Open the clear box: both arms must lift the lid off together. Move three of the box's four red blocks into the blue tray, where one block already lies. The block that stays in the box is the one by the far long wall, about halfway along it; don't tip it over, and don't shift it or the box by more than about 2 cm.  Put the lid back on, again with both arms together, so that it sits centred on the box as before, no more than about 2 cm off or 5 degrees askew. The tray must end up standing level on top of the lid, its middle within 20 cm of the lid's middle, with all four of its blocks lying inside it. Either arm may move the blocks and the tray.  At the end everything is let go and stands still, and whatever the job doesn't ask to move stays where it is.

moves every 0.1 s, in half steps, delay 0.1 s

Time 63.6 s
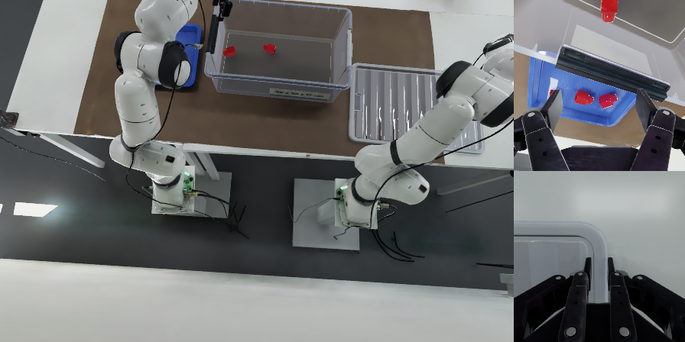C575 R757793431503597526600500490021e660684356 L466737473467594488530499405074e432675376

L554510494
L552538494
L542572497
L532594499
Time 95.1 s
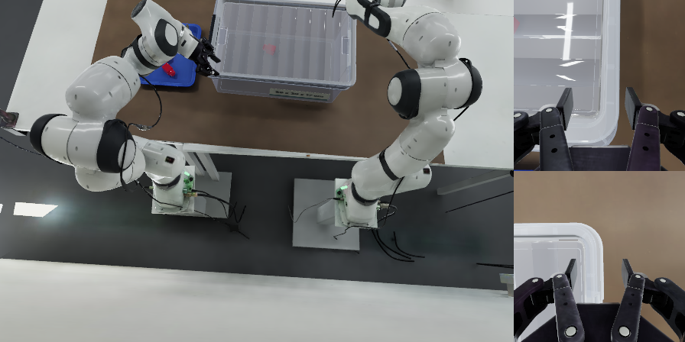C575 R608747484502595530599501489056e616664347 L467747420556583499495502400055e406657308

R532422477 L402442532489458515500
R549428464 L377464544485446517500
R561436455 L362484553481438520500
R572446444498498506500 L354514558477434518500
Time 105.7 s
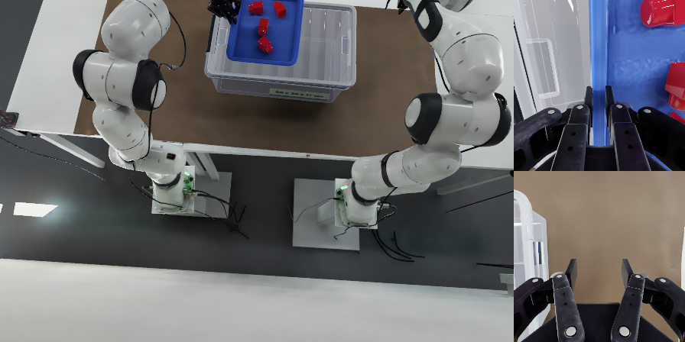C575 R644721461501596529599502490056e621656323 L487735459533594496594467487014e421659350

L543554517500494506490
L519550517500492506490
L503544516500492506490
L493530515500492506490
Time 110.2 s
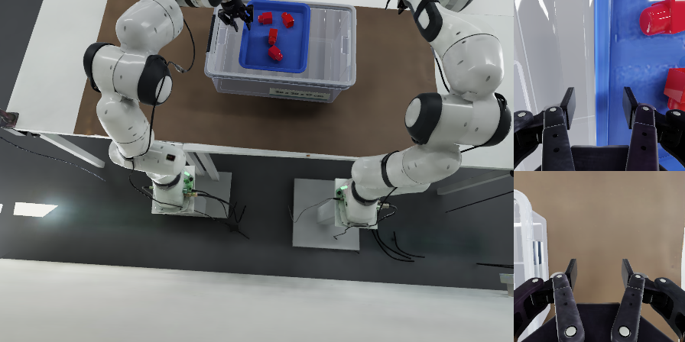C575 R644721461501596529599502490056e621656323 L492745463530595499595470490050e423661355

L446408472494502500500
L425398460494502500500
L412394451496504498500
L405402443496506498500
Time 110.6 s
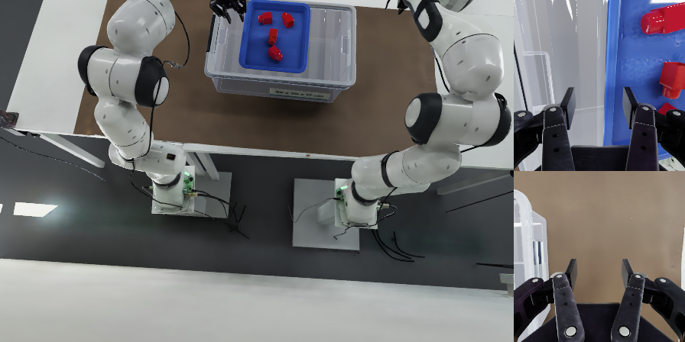C575 R644721461501596529599502490056e621656323 L482732463529596499595471493050e421659351

L407412439496508496500
L425432442496508496500
L443448444496508494500
L468468450496508494500
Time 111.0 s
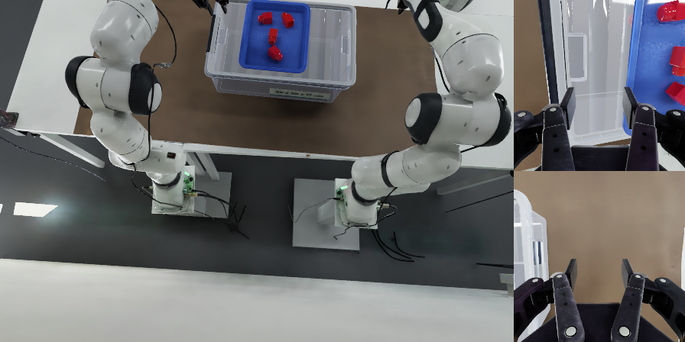C575 R644721461501596529599502490056e621656323 L469721459528596499596472493050e418657344

L484482455496508494500
L497490460496508494500
L503494462496508494500
L505494461495510492500
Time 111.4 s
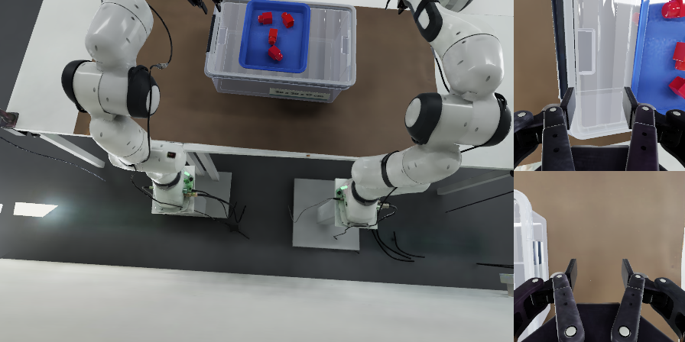C575 R644721461501596529599502490056e621656323 L465719458528596500596472493050e417657342

L505494461495510492500
L505494463495508492500
L505494463495508492500
L505492463495508492500
L505492463495508492500
L505492463495508492500
L505492463495508492500
L505492463495508492500
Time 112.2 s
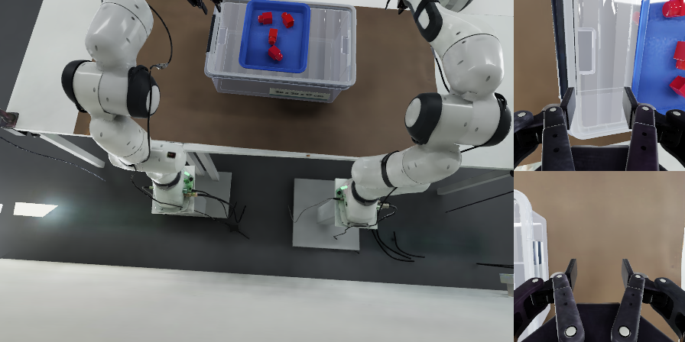C575 R644721461501596529599502490056e621656323 L466719457528596499596472492050e417657341

L503492468496506494500
L502494478498504496500
L501496488
L502500494
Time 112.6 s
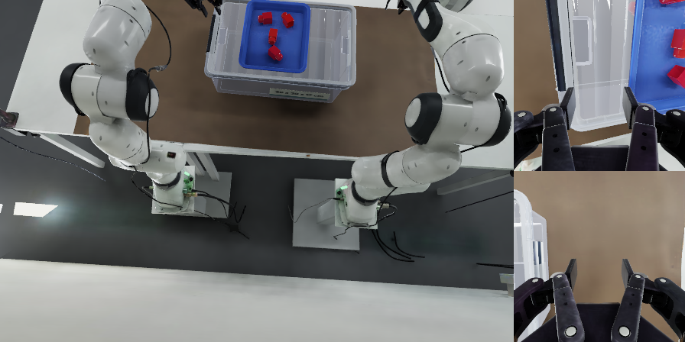C575 R644721461501596529599502490056e621656323 L466718454529596497595470490050e417656340

L502502498
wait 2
L504500500
L504500500
hold
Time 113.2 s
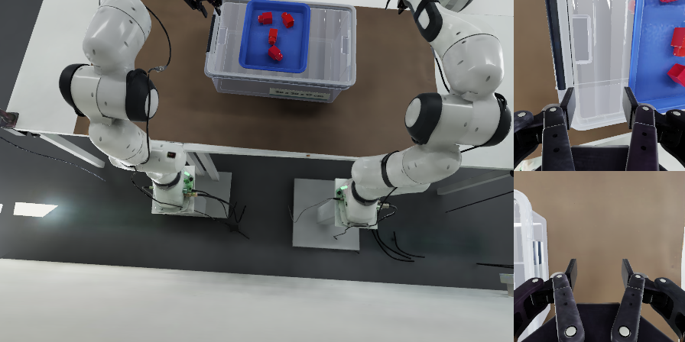C575 R644721461501596529599502490056e621656323 L466718454530595497595470490050e417656339

hold
hold
hold
hold
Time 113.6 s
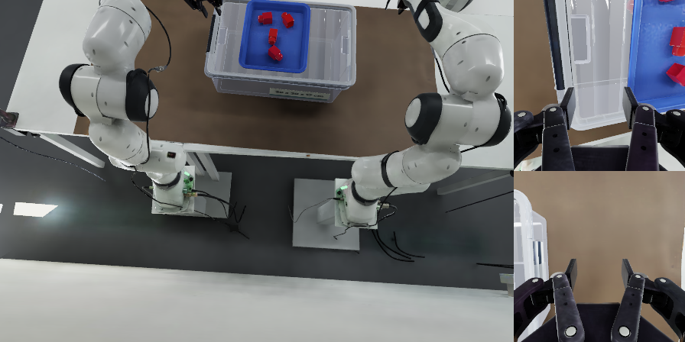C575 R644721461501596529599502490056e621656323 L466718453530595496595470490050e417656339

hold
hold
hold
hold
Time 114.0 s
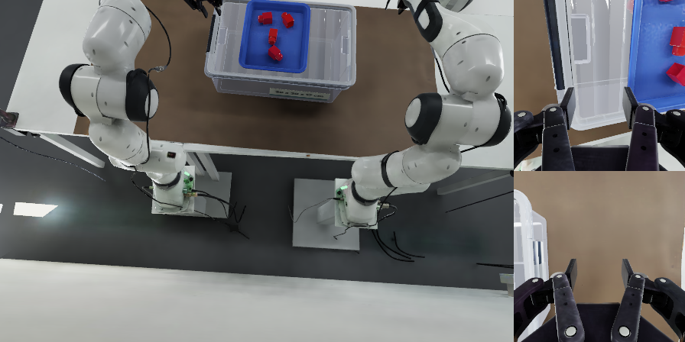C575 R644721461501596529599502490056e621656323 L466718453530595496595470490050e417656339

hold
hold
hold
hold
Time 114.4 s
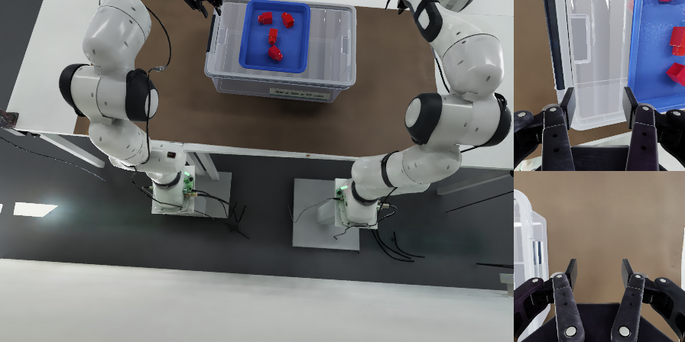C575 R644721461501596529599502490056e621656323 L466718453530595496595470490050e417656339

hold
hold
hold
hold
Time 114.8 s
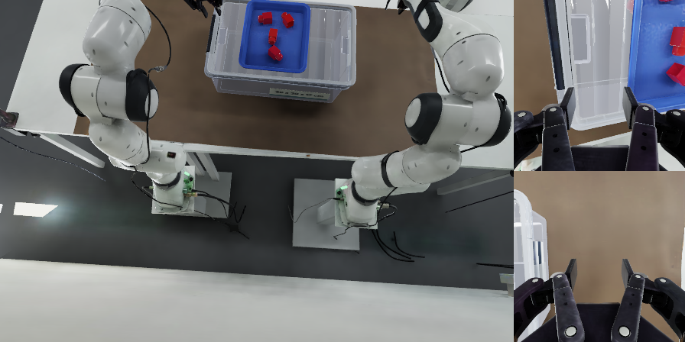C575 R644721461501596529599502490056e621656323 L466718453530595496595470490050e417656339

done
